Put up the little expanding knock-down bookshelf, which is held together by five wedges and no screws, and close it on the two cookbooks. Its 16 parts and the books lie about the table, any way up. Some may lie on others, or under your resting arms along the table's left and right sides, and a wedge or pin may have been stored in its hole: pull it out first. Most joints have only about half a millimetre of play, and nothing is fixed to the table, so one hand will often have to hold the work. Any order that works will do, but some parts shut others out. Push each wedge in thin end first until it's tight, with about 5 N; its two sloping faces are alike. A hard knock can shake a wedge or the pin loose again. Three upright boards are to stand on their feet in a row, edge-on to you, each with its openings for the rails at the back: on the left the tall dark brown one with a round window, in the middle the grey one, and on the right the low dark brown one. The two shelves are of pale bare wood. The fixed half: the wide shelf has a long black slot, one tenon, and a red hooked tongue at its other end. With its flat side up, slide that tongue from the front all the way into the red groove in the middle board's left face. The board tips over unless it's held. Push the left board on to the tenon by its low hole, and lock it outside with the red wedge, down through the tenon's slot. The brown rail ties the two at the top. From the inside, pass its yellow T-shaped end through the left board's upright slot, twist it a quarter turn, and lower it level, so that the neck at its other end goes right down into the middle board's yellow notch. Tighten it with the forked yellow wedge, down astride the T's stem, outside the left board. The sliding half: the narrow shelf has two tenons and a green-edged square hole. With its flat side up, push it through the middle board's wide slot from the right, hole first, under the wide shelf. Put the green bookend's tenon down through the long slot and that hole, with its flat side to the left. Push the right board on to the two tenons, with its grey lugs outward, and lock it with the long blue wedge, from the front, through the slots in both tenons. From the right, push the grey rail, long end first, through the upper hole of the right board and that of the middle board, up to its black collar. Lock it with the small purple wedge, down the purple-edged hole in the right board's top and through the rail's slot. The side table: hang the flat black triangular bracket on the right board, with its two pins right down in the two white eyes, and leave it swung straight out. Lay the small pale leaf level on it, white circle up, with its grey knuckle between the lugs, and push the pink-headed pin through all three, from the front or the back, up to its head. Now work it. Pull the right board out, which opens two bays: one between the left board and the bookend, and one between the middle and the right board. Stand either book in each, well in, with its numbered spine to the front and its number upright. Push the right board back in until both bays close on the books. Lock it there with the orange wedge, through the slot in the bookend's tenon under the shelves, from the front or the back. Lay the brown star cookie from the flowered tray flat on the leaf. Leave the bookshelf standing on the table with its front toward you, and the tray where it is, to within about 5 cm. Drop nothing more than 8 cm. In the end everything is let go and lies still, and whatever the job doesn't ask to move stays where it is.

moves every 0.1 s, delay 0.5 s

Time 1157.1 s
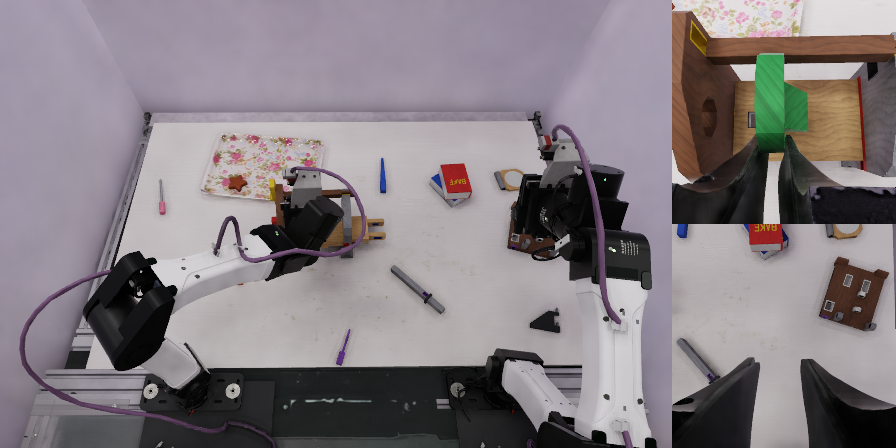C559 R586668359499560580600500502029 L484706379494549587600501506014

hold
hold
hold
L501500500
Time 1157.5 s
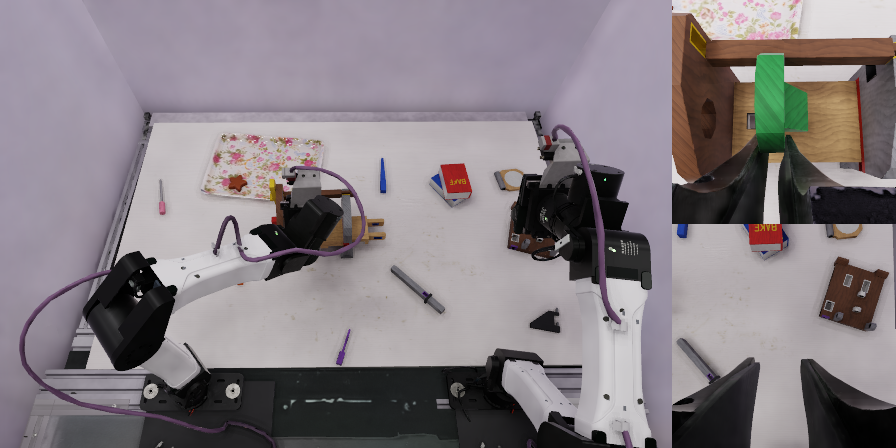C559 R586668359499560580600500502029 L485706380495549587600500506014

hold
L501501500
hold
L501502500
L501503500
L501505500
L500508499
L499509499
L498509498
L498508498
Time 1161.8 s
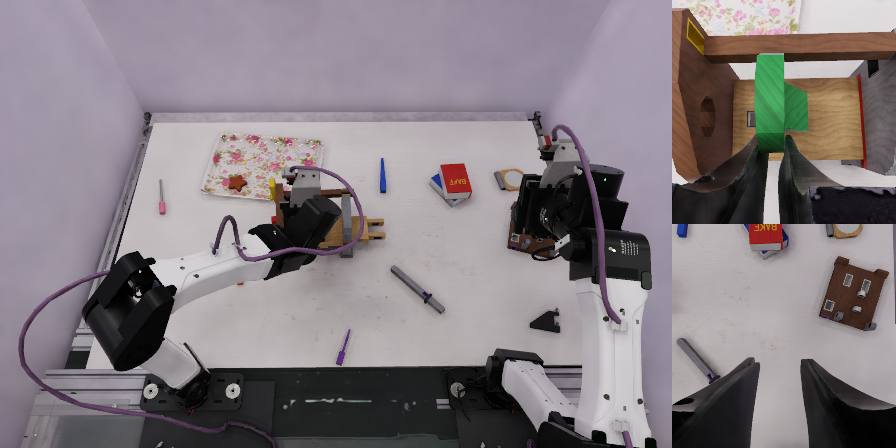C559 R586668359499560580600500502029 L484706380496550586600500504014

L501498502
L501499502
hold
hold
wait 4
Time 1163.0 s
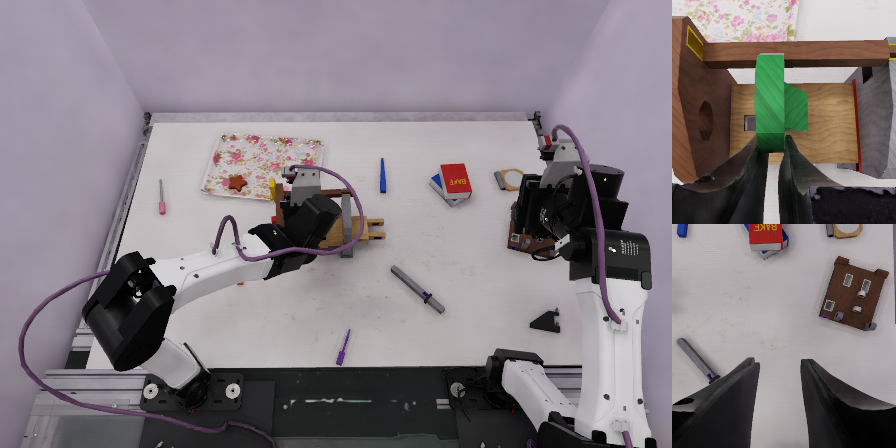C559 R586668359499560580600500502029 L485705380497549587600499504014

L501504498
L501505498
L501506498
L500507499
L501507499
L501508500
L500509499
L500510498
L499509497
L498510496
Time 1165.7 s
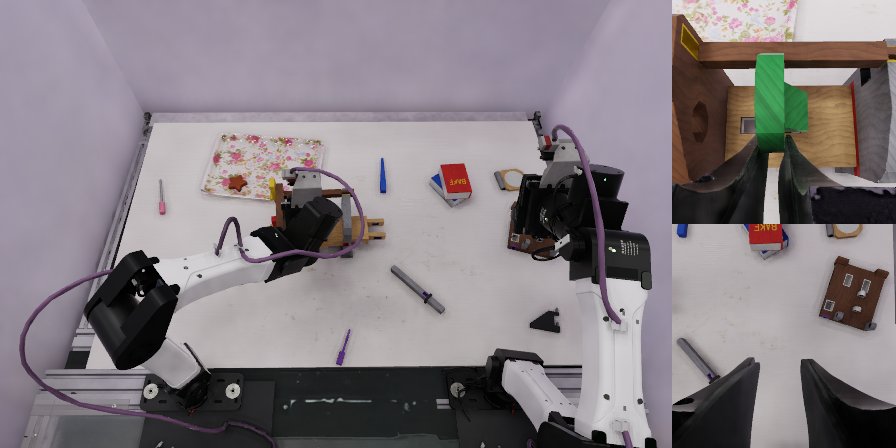C559 R586668359499560580600500502029 L485706381497547588600498505014

L499508496497501502490
L499508496497501502490
L499508497497501502490
L498508497497501502490
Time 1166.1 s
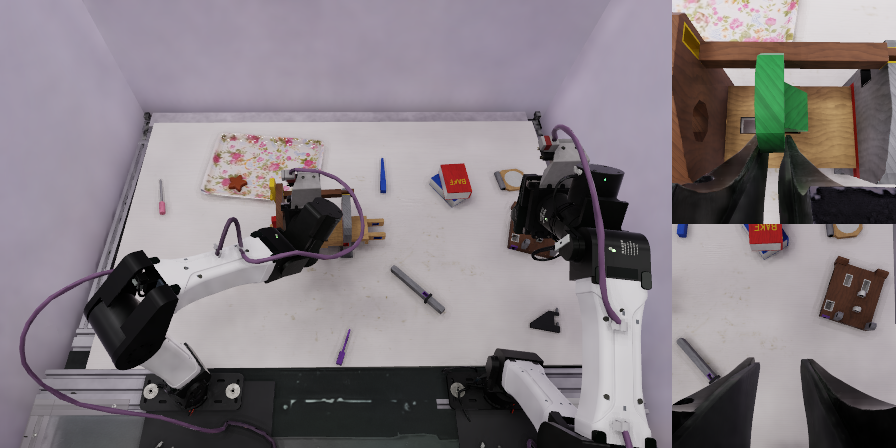C559 R586668359499560580600500502029 L485706381496547588600497506014

L498507497497501502490
L499507497497501502490
L499507497497501502490
L499507497497501502490
L499507497497501502490
L499507497497501502490
L498504496497501503490
L497502495496501503490
L498498495497501503490
L498494496497501502490
L498494496497502502490
L497494496497501502490
L499494496498502502490
L499494496498502502490
L498494496498502502490
L498494496498502502490
L498494497498502502490
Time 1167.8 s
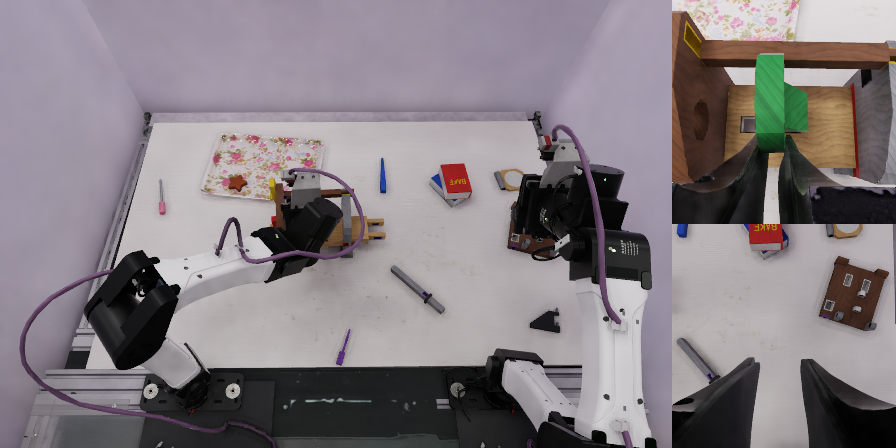C559 R586668359499560580600500502029 L485706381496547588600497507014

L499494498
L500490501
L503486504503500498490
L505484506505500496490
L505484507505499496490
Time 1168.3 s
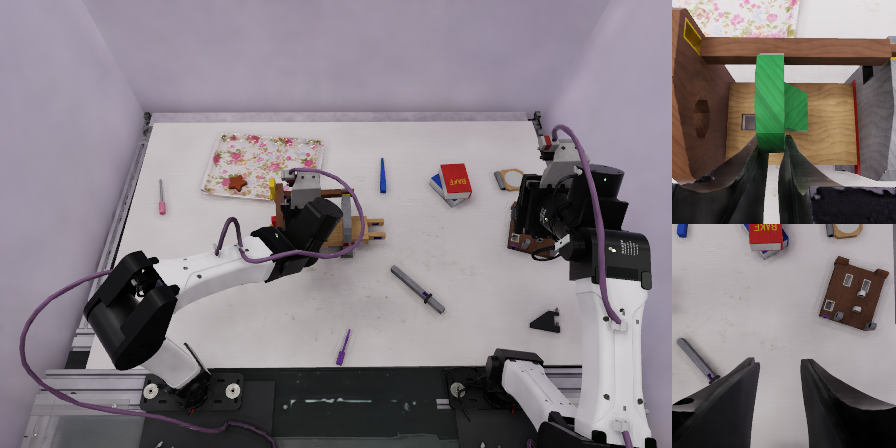C559 R586668359499560580600500502029 L485707379496550587600499505014

L505484508506499496490
L505484508506499496490
L505485508506499496490
L505485508506499496490
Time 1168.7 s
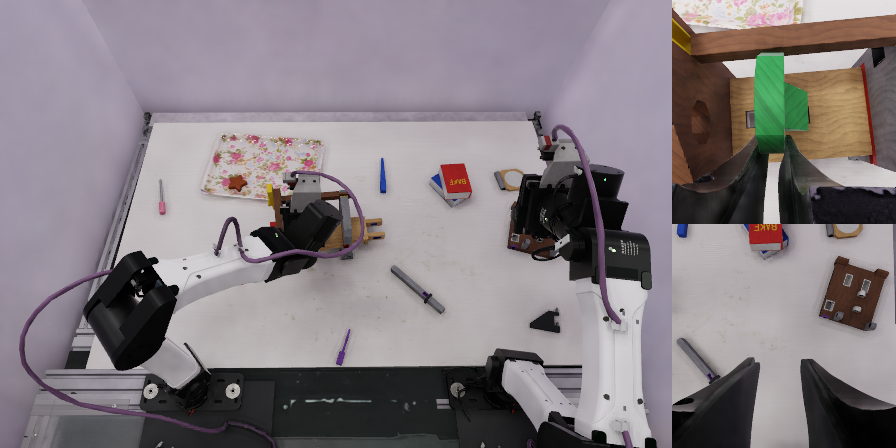C559 R586668359499560580600500502029 L484709377495554584600503504014

L505485508506498495490
L505486508505498495490
L504488507505498496490
L501497504503498498490
L497508500
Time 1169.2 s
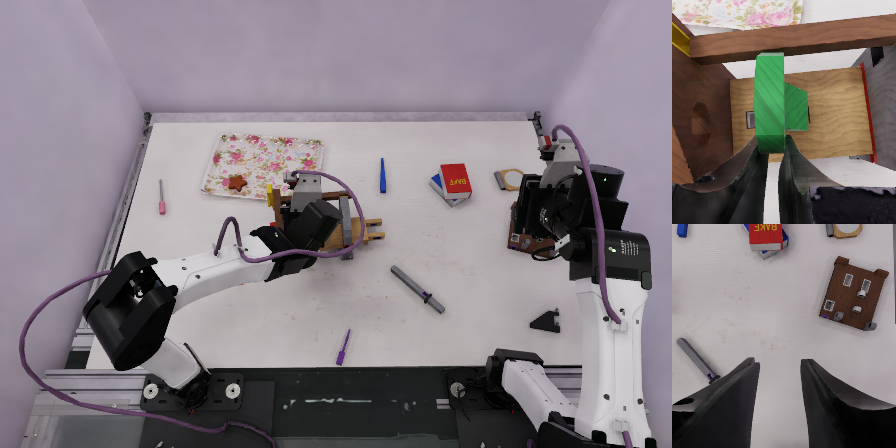C559 R586668359499560580600500502029 L484709377495554584600503503014

L496511499498499503490
L495512498498499503490
L495512498498499503490
L496512498498499503490
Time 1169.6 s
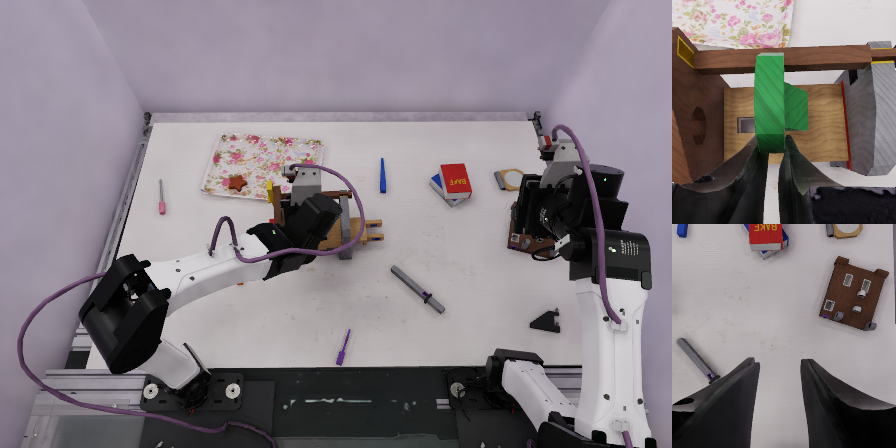C559 R586668359499560580600500502029 L486703379498549587600497503014

L496512497498499503490
L496512497497499503490
L496511496497500503490
L497508497497500502490
L497506497497500502490
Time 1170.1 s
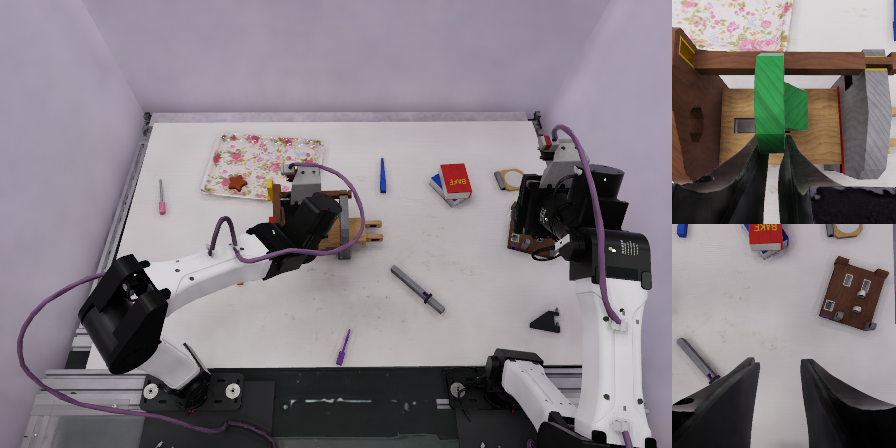C559 R586668359499560580600500502029 L486702380498548588600496504014

L498504498
L499503498
L499501498
hold
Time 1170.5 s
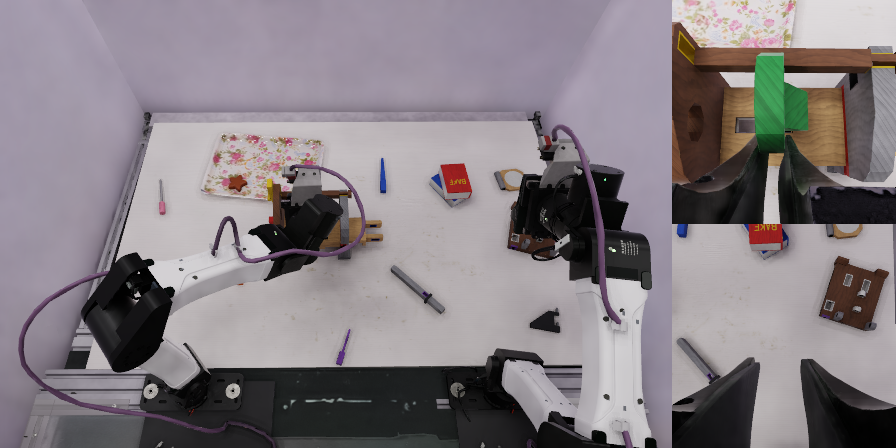C559 R586668359499560580600500502029 L486704380497548588600498505014

hold
L502498500
L503497501
L503497501
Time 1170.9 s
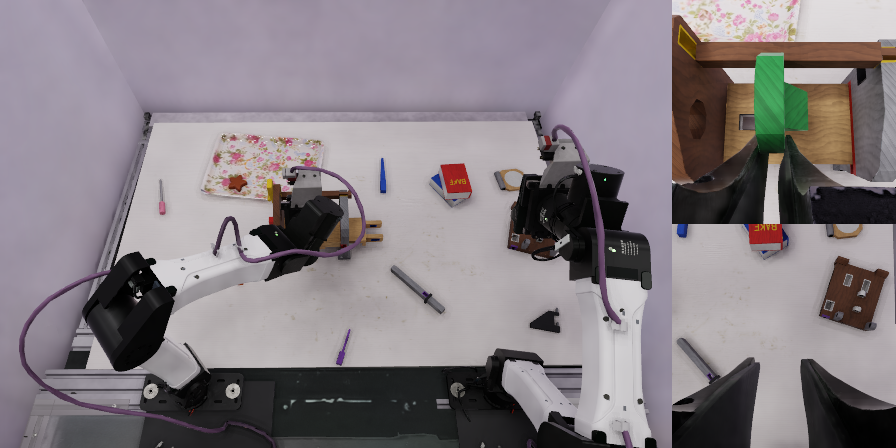C559 R586668359499560580600500502029 L485705380495549587600500505014

L503497501
L503496501
L500498500501502498490
L497500500501502498490
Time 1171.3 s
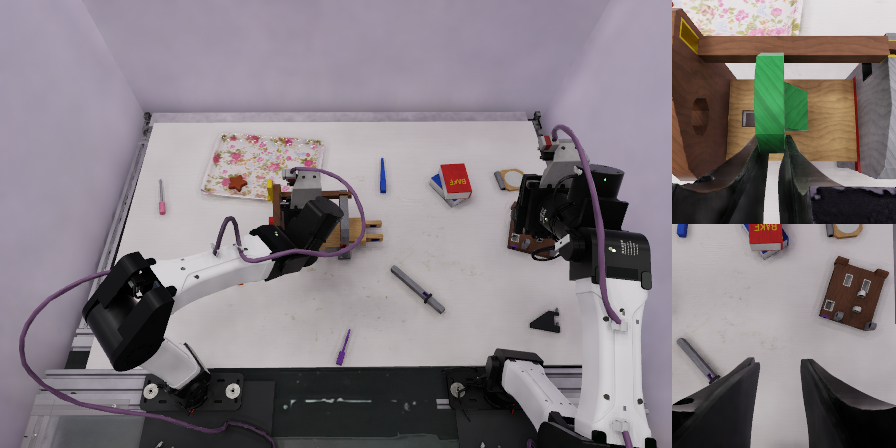C559 R586668359499560580600500502029 L484706379495550587600501505014

L497500500
L496500499
L497500498
L498500498
L497501498
L497504498
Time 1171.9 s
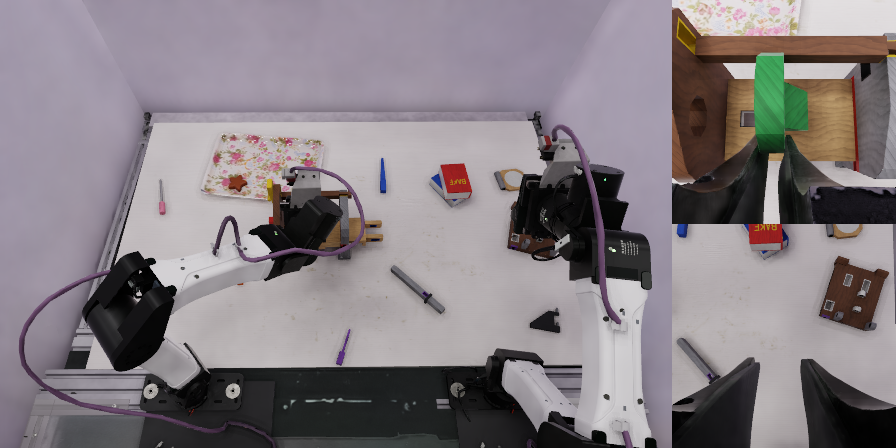C559 R586668359499560580600500502029 L484706379496550586600500505014

L498507499
L499506500
L499505500
L499504500
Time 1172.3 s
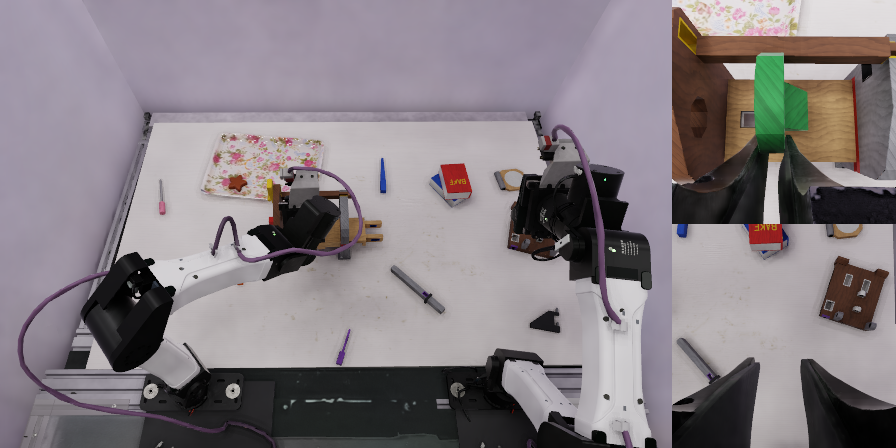C559 R586668359499560580600500502029 L484707379496550586600499505014

L498503500
L498503499
L498503499
L498503499
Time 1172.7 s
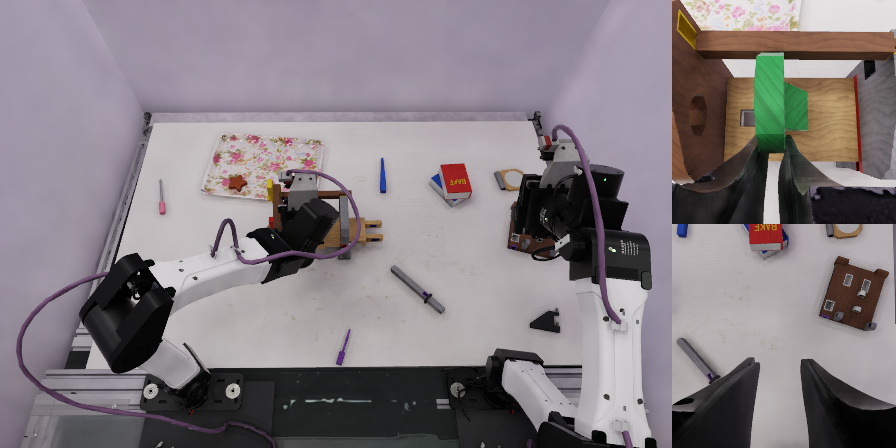C559 R586668359499560580600500502029 L484708379497550587600498505014

hold
hold
hold
hold
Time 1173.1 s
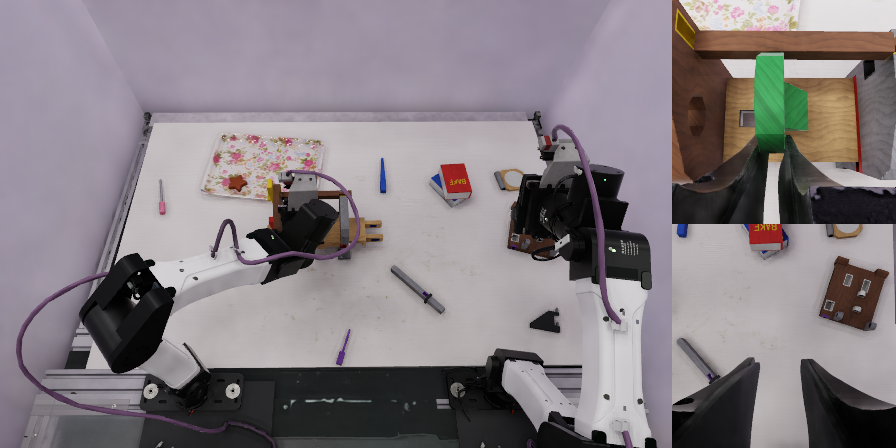C559 R586668359499560580600500502029 L484708379497550587600498504014

L500500500
L500501500499500500490
hold
hold
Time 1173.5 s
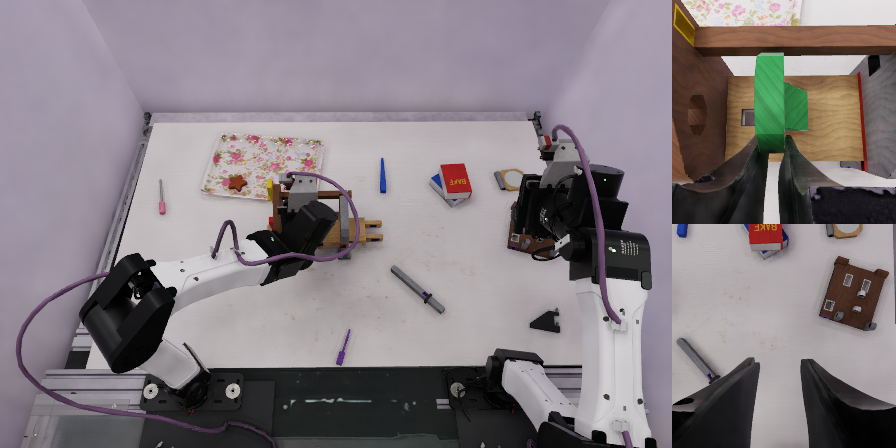C559 R586668359499560580600500502029 L483709379497549587600499504014

L501502500
L501503500
L501504500
L501505500
L500508500
L500511500
L500512500
L501510500
L501508501
L501507501
L501508500
L501508500
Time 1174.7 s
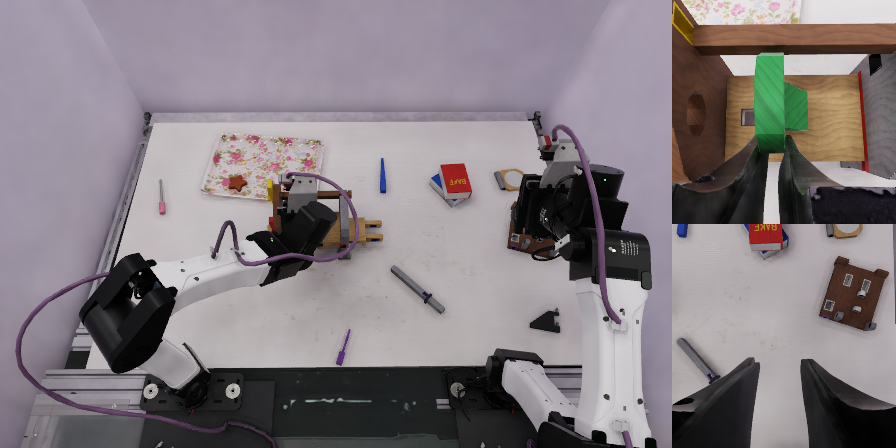C559 R586668359499560580600500502029 L483710379498550587600499504014

L500507500
L500505500
hold
hold
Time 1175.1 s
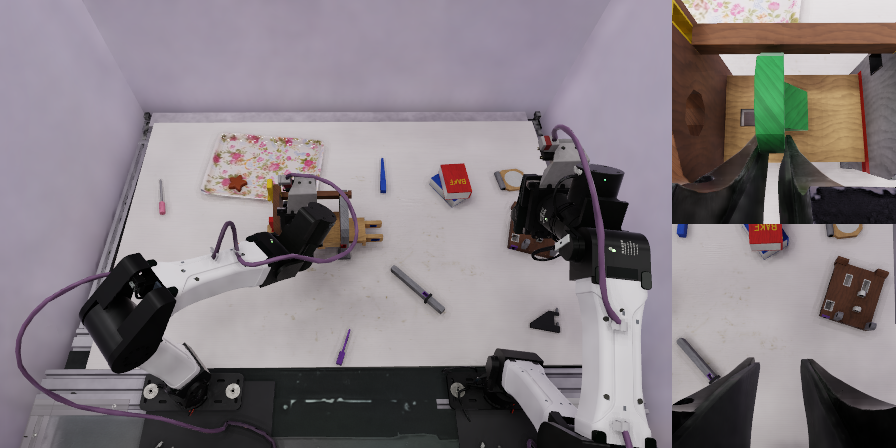C559 R586668359499560580600500502029 L483710379498549587600498504014

hold
L501503501
L502505502501500498490
L502509501
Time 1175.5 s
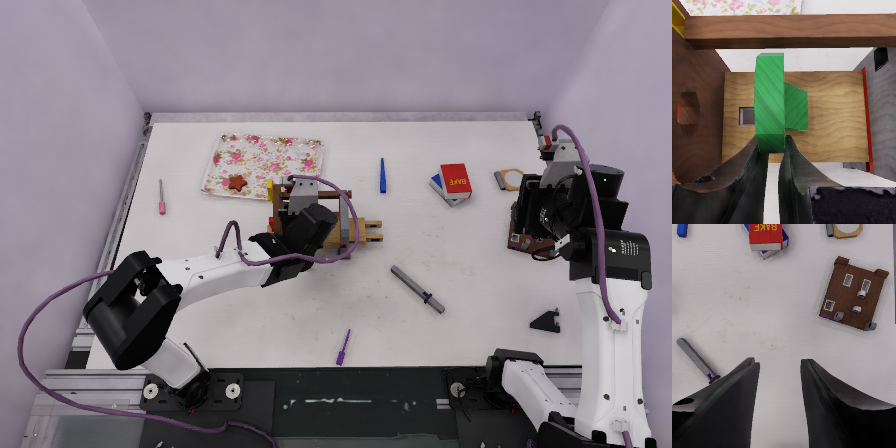C559 R586668359499560580600500502029 L483712379497550586600499504014

L502511501
L502506501
L502505501
L501505501
L500505500501500500490
L500507500
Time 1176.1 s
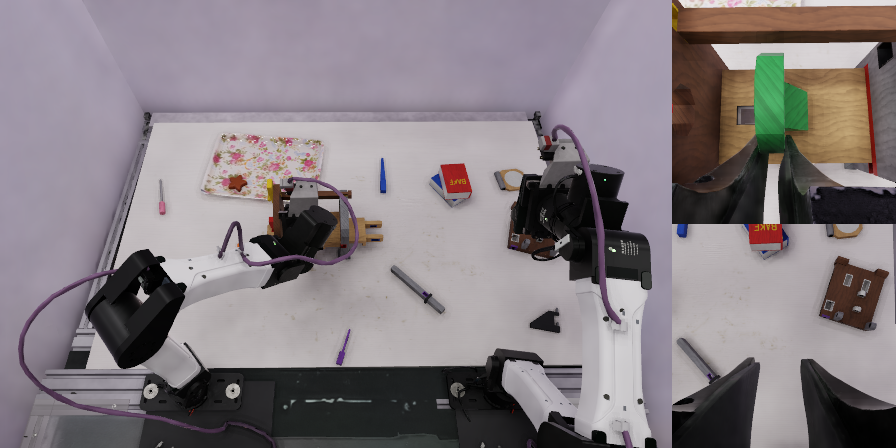C559 R586668359499560580600500502029 L483715379498550587600499503014

L500507500
L500504500
L500504499
L500504499
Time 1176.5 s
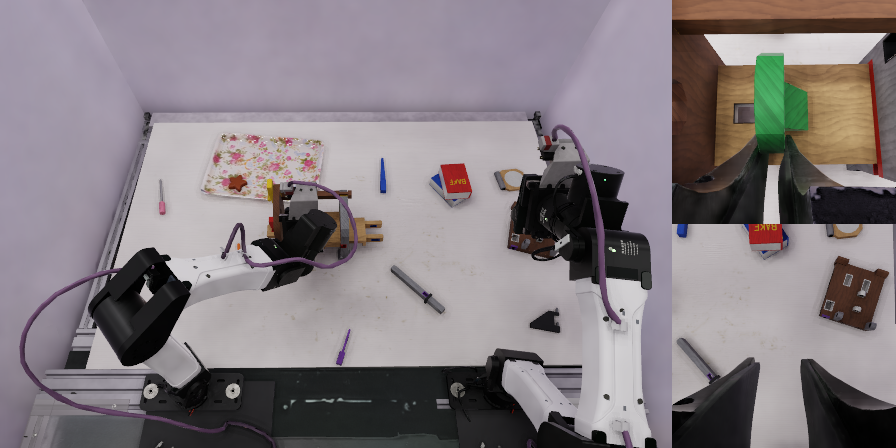C559 R586668359499560580600500502029 L483717379498550587600498503014

L499504499
L500504499
L500504499
L500504499
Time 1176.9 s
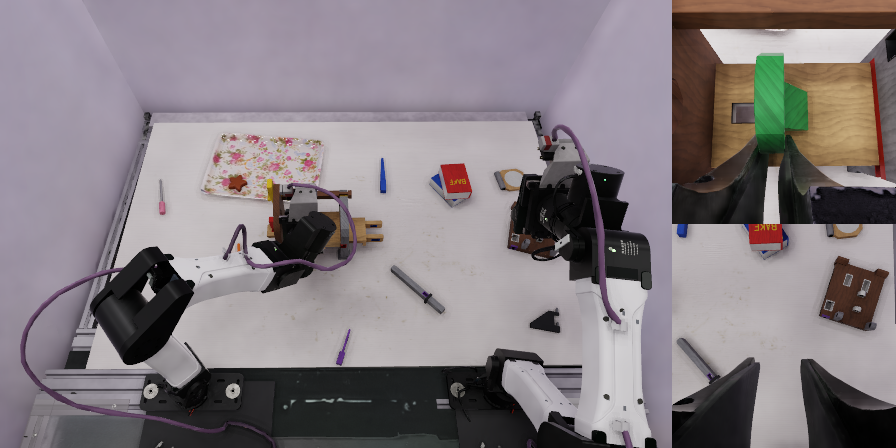C559 R586668359499560580600500502029 L484717379498549587600498503014

L500504499
L500504499
L500504499
L499504499
L500504499
L499504499
L500502499
L500501500500500500490
L499501500
L500501500
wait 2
R505490505498501500540 L499501499499500500514
R510480510497503500540 L498502499499500500509
R519487518496505499540 L497500496499499501508
R527502525495507499519 L497498494
R531521525493507499514 L497494492
R524516519496505498505 L497494492
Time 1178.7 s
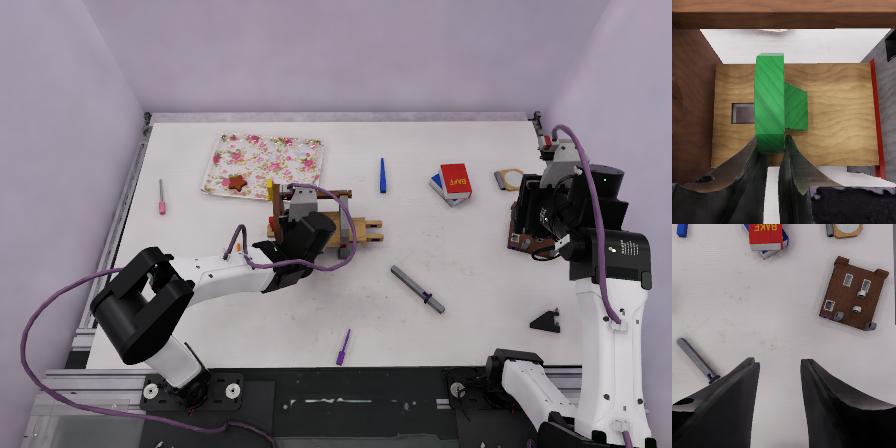C559 R586668359499560580600500502035 L484717379498549587600498503014

R523520518497504498500 L497491490
R524524515497504498500 L497486489
R529532516496505499500 L498482487
R525528515496504499500 L498483489
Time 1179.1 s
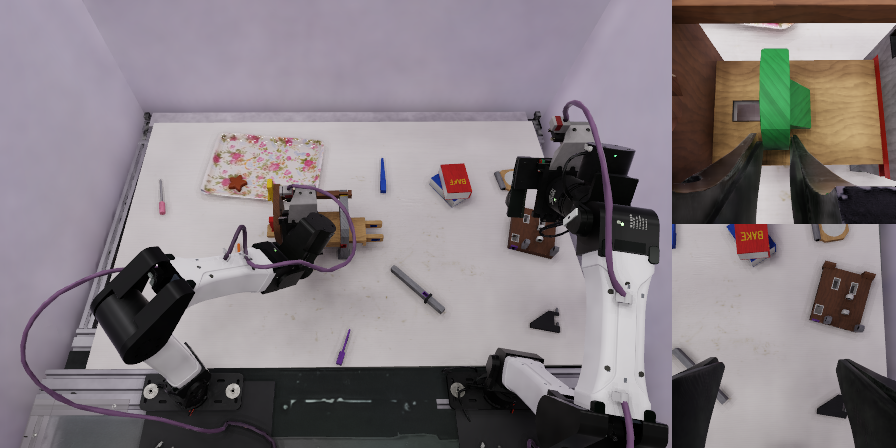C559 R591665365503564577600500496083 L483718379498549587600498503023

R523530513496503499500 L499480488
R523529511497503499500 L499477486501499499500
R527535510496504500500 L501473483
R522530508497503500500 L501472487503499498500
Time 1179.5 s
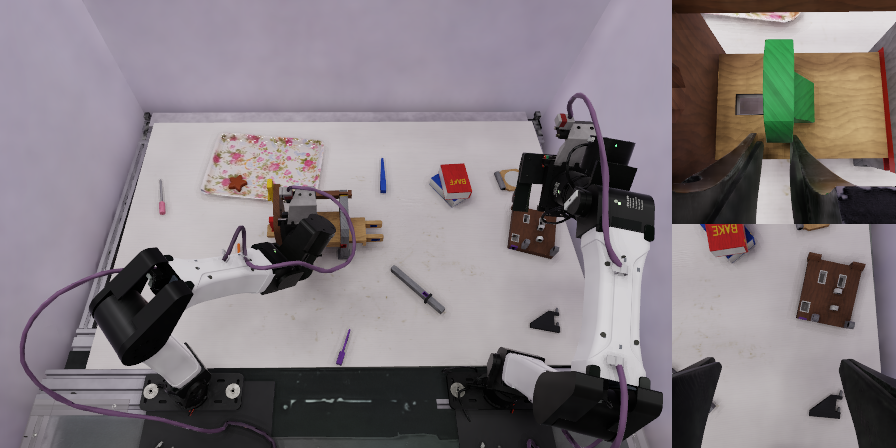C559 R598672370508569572599499490085 L483718378498550586600499503023

R521531508497503500500 L500476492503498498500
R521531507498503500500 L500481497503497499500
R525536506497504500500 L499483499502497499500
R521532505497503500500 L501483500503498499500
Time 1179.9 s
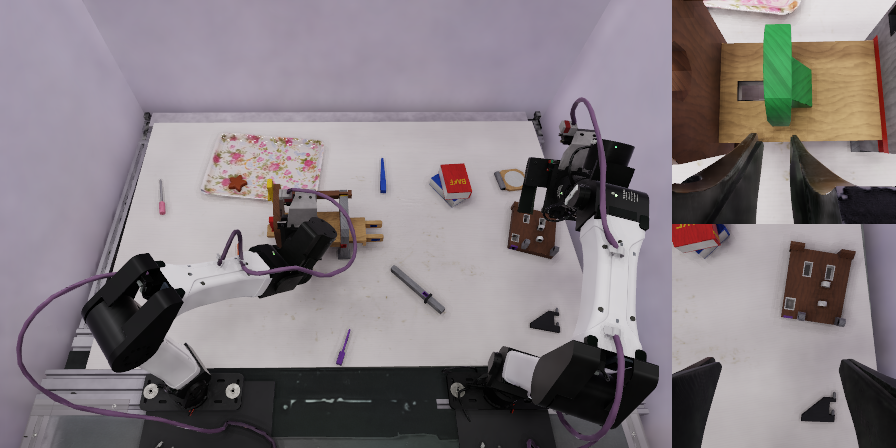C559 R605682372512573567599499484085 L483716374498551586600499502023

R518534503497502501500 L502482501503498498500
R517534502497502501500 L502482501503499498500
R518539500496503501500 L502486501502499498500
R515536500496503502500 L500493500
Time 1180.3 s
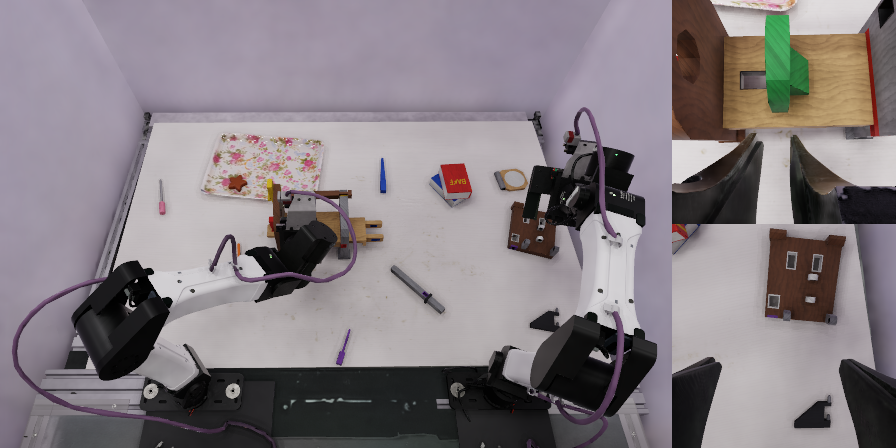C559 R611692373514576563598499479085 L483714371499551586600499502023

R511532501497501502500
R508525503499501501500 L499504499
R507523503499500500500 L500503500
R505522502 L500503500
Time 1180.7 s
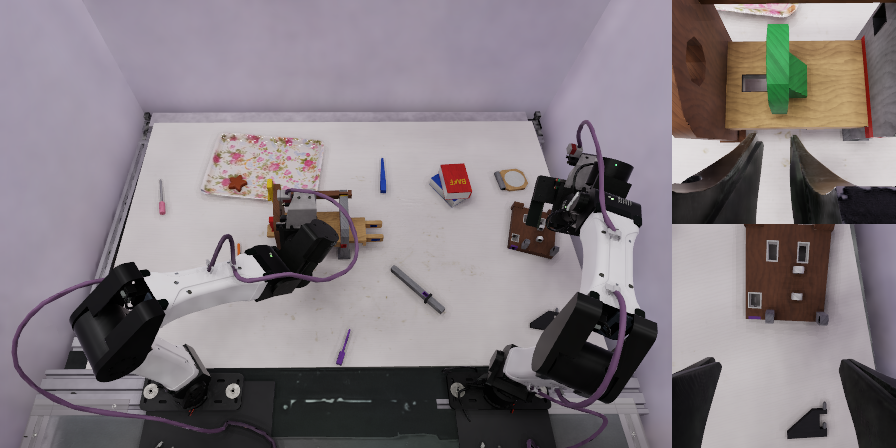C559 R616702373516580558597499475085 L483711372498549587600498503023

R504519501499500501500 L500502500
R504516500 L500503500
R504514500 L500502500
R504514499499500501500 L500502500
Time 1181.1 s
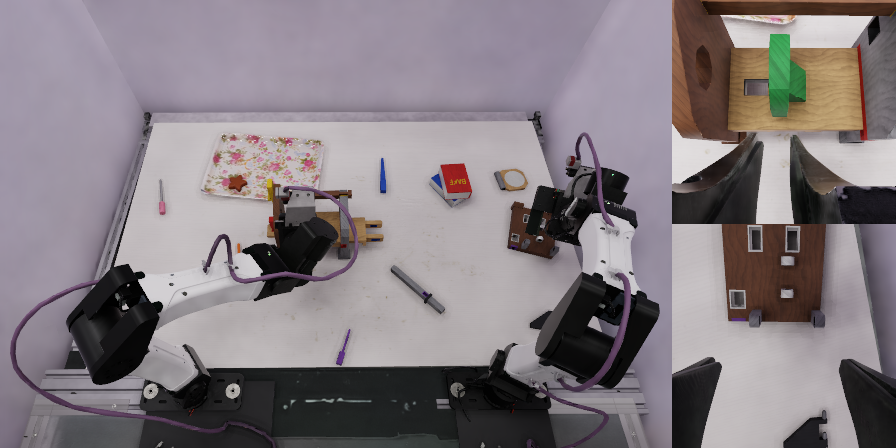C559 R619711373516583554596500472085 L483709372498549587600497504023

R503515499 L501502500
R503515499498500501500 L501502500
R502512498 L501502500
R502509498 L501502500
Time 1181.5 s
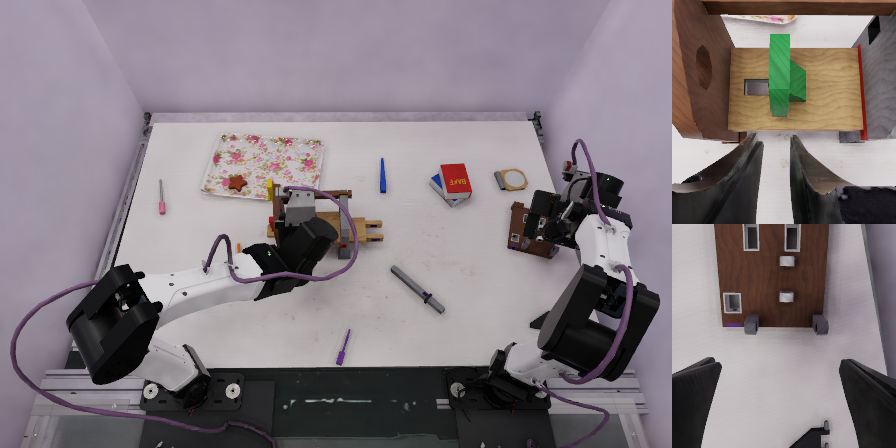C559 R620716374516583553596500472085 L483709371498549587600497504023

R502506497 L501502500
R501506497 L501502500
R501506497
R501506497
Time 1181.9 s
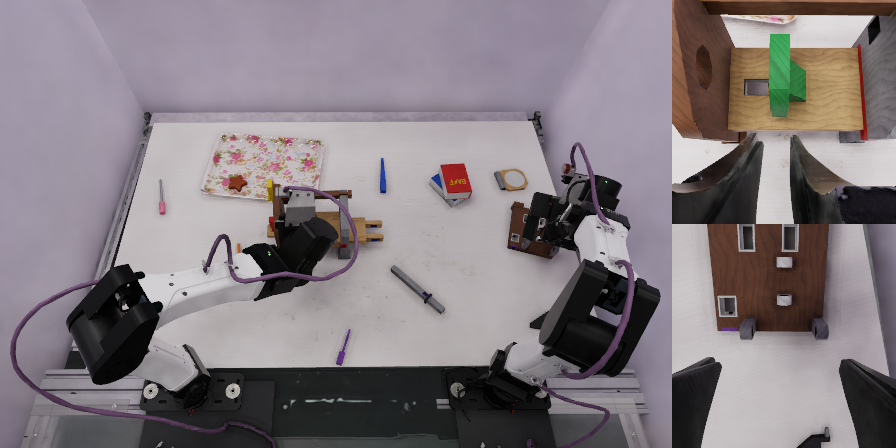C559 R620719374516583553596500472085 L483709371498549587600497504023

R501506497
R501504498
R500502499
hold
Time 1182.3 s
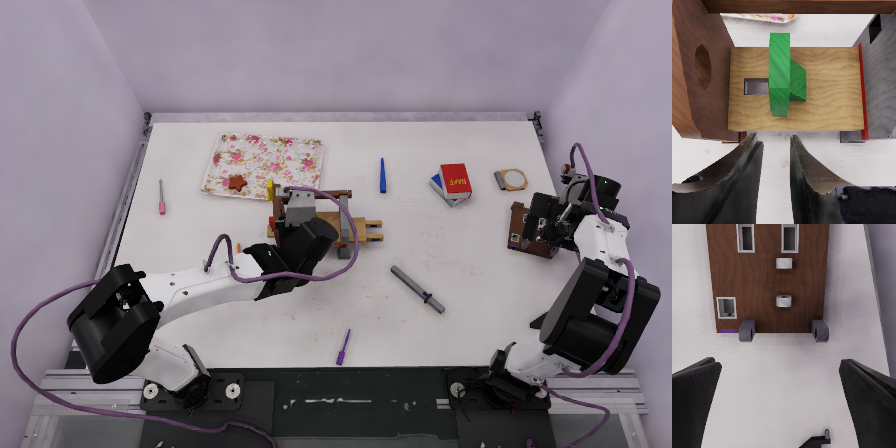C559 R620719374516583553596500472085 L483710372497549587600498504023

hold
hold
R502507507502500500500
R504513513503500499500
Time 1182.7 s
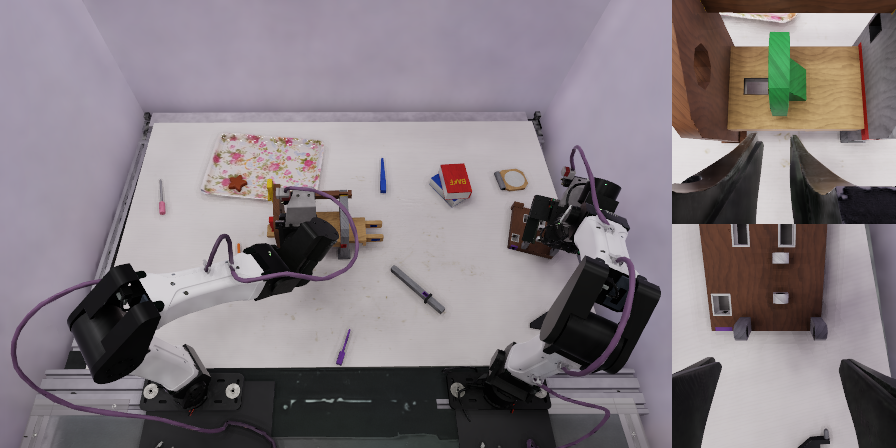C559 R621720374516584552596500471085 L483710371498549587600498504023

R505516515503500499500
R503516513
R502512511502500500500
R501509509
R499509507
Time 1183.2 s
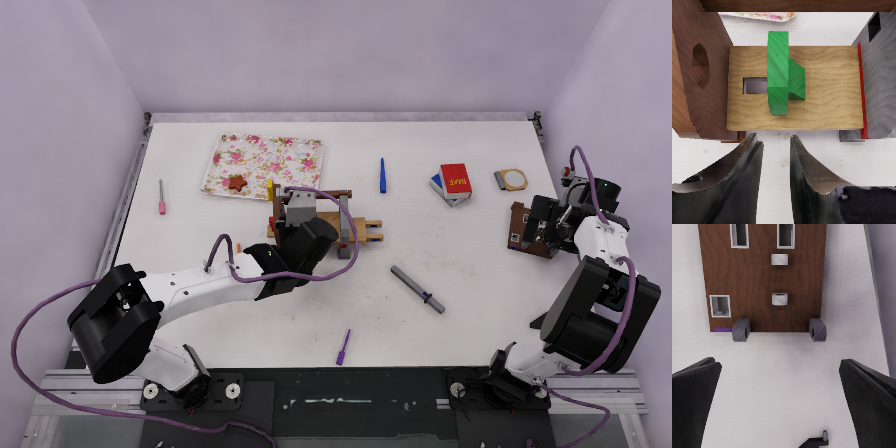C559 R621721374516584552596500472085 L483710371498549587600498504023

R498506505
R497505505500500501500
R498505506
R498507506
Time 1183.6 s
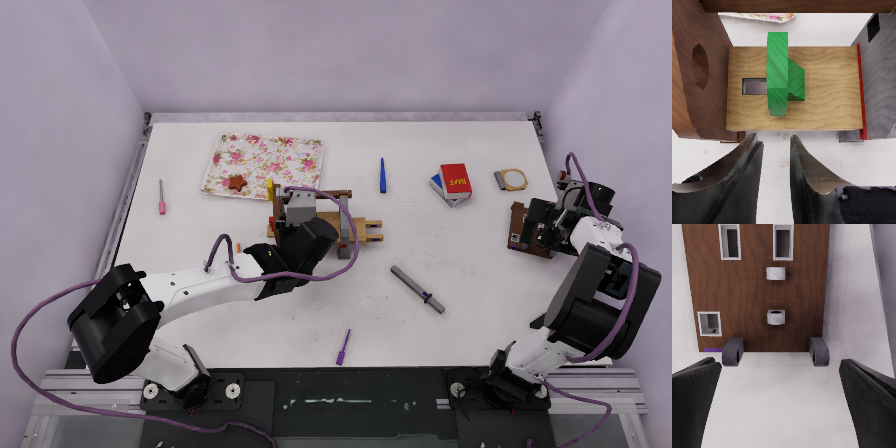C559 R623727377516584552596500472085 L483710371498549587600497504023

R498506506
R498503506
R497501504
R497500503
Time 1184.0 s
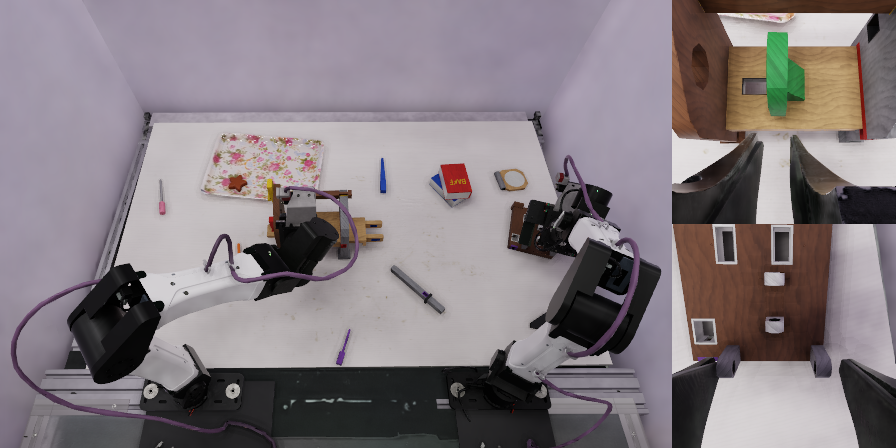C559 R623730377516584552596500472085 L483710372498549587600497504023

R496500502
R496500502
R496500502
R497500502
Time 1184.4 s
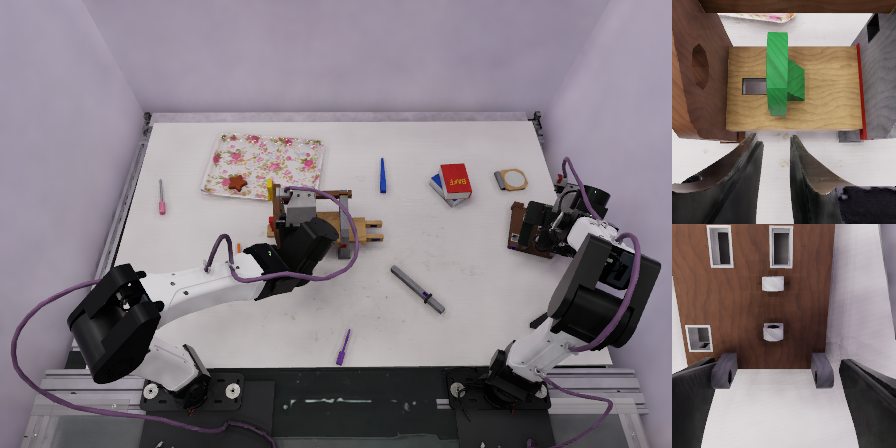C559 R623732378516584552596500472085 L483710372498549587600497504023

R498500501
R498500501
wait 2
R499500500499500500460
R500500500499500500460
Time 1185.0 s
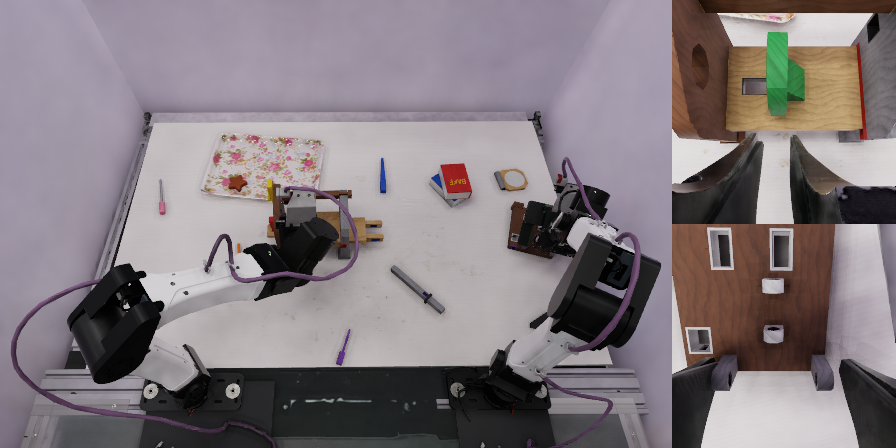C559 R623732378516584552596500472085 L483710372498549587600497504023

R500500500499500500460
R501500500499500500460
R501500500499500500460
hold
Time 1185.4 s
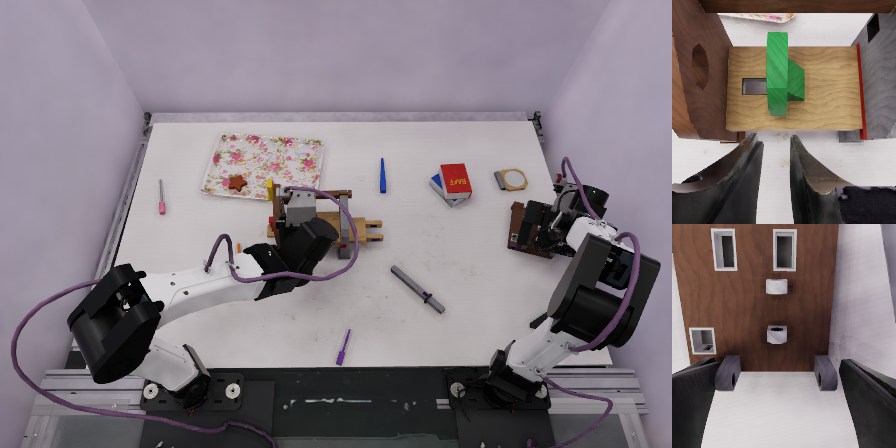C559 R623732378515584552596500471080 L483710372498549587600497504023

hold
hold
hold
R496490495497501503490 L502493496502498495514
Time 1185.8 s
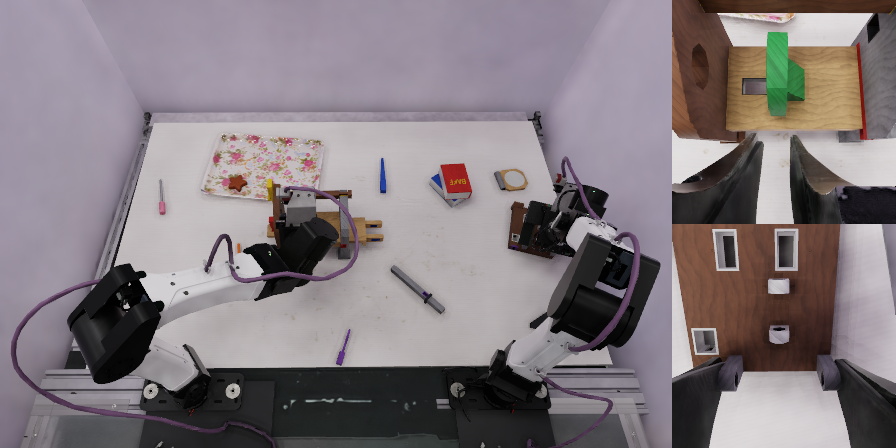C559 R623732378515584552596500471076 L483710372498549587600497504023

R491479490495501505490 L505486493503496490514
R484467493495502509490 L506482492503494486511
R479457498497503512490 L506477492502493484500
R481460502500503510490 L501480496502492487500
R478456507502504513490 L501479498500495494500
R473455507503505515490 L502477498498498499500
R468452508502506518490 L500477501499501504500
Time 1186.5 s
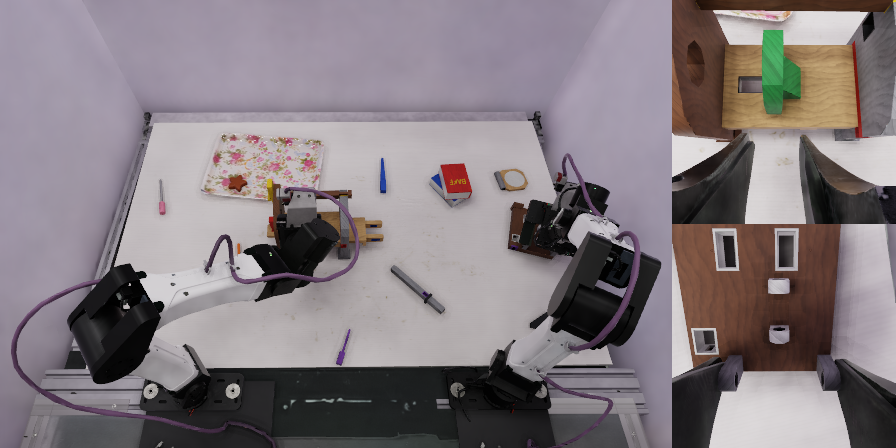C559 R622731377513586549596502471076 L485709371500549587600495504036

R465453510502506520490 L497481504499503508500
R462459506500506522490 L490493507499503512500
R460465503498507523490 L485499510499503514500
R458470500495507525490 L487501509499501511500
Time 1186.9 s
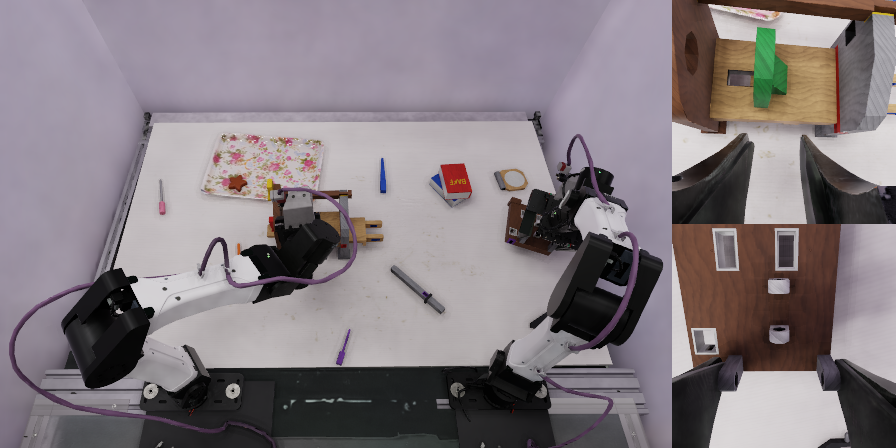C559 R617723377506590543594509467076 L487706369501549587599486507036

R456471498494508525490 L490499507499500507500
R456470498493508526490 L495497504500500504500
R456470497493509526490 L497495503
R455470497492510527490 L497495503
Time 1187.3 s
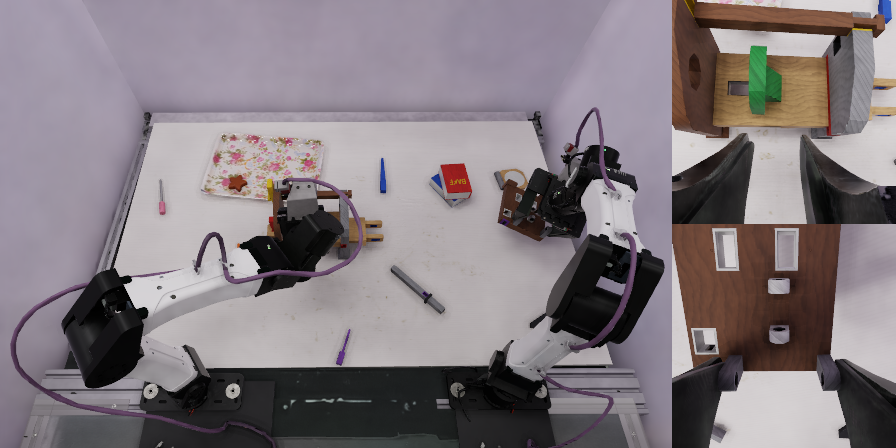C559 R609711381495590543590523462076 L487701370501549587599491504036

R455470497490510527490 L497495503
R455471497489511527490 L497496503
R455471498488511527490 L497497502
R457472497487511527490 L498499501
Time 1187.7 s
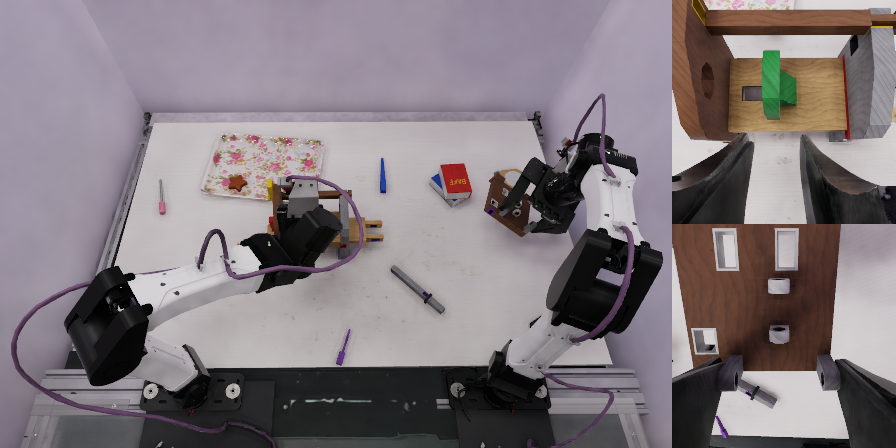C559 R599705381480591536581536453076 L485702371498550587600498503036

R458472497486511527490
R459473498486512527490
R460474498485512526490
R461475498485512526490
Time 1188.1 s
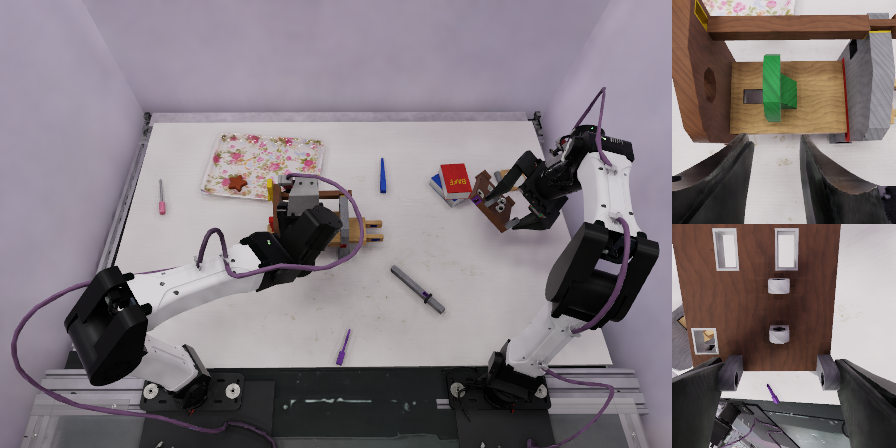C559 R589700381465589529567545441076 L485701372498550587600498503036

R462476500484512525490
R464478501484512524490
R466479502483512524490
R467481503483512523490
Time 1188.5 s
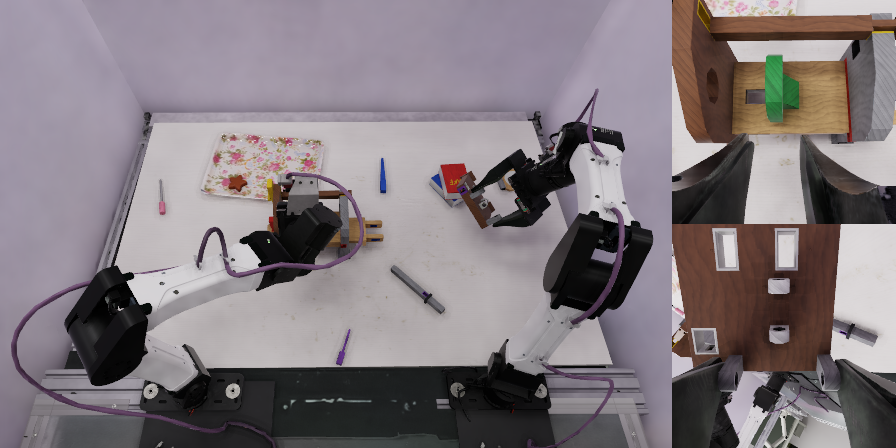C559 R579697381451585520552547428076 L484701372498550587600499503036

R468483504482512523490
R468486505481512523490
R467490505480512523490
R466496505479513523490
